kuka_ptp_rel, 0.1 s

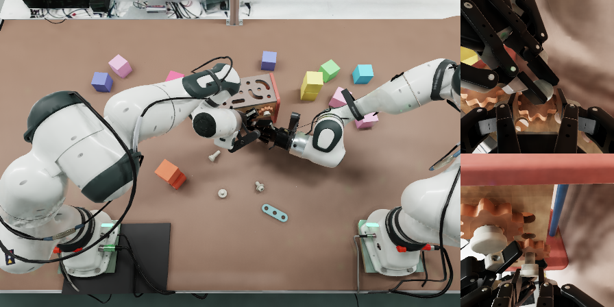R joints -27 66 56 -136 140 130 -123, 380 -45 86, 43 89 -11, -14 -5 -99, 25. L joints -78 38 32 -109 93 189 2, 407 -41 85, 46 -40 -79, -27 79 -55, 52. Camera -87 27 1040, 35 0 -94, 0 -100 0

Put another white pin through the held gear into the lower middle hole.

R: PTP_REL {A1 0.00, A2 0.05, A3 -0.02, A4 -0.01, A5 -0.05, A6 -0.05, A7 -0.01}
R: GRIP(0.2)
L: GRIP(10.7)
